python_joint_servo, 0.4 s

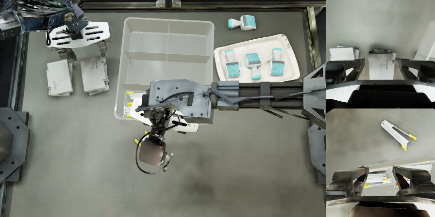R joints -5 29 -14 -1 80 -79, 47 -6 92, -2 -9 -100, 25 96 -9, 45. L joints 42 6 26 2 58 -58, 238 216 66, 2 0 -100, 20 -98 1, 64. Camera -120 -1 850, 26 2 -97, 1 -100 -1
right.servo_j([-0.091, 0.510, -0.236, -0.022, 1.392, -1.375])
right.gripper.move(0.045)
left.servo_j([0.734, 0.097, 0.451, 0.037, 1.009, -1.007])
left.gripper.move(0.064)

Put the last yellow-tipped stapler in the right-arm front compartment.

right.servo_j([-0.016, 0.548, -0.292, -0.046, 1.348, -2.035])
right.gripper.move(0.046)
left.gripper.move(0.065)
